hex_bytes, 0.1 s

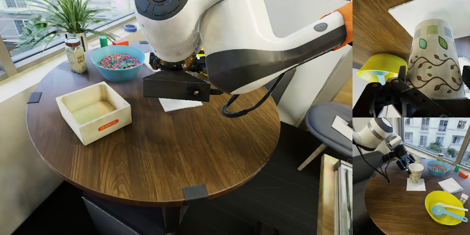R 44 293 514, 17 70 69, -99 9 14, 78. Camera 400, 6 67 74, 100 -10 0

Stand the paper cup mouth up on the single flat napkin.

8008008007FB8068041CF
